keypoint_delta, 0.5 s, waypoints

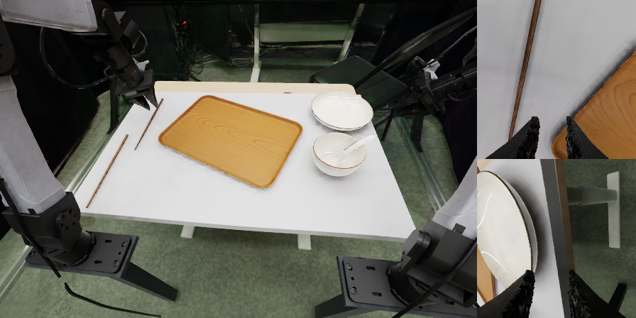R 422 412 500, -58 76 29, 72 65 -24, 29. L -284 390 539, 12 98 14, 98 -14 14, 24. Camera 465, -4 78 63, 100 6 0

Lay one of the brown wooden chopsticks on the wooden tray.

R486504499489488492477487492 L485529529467510453475497475
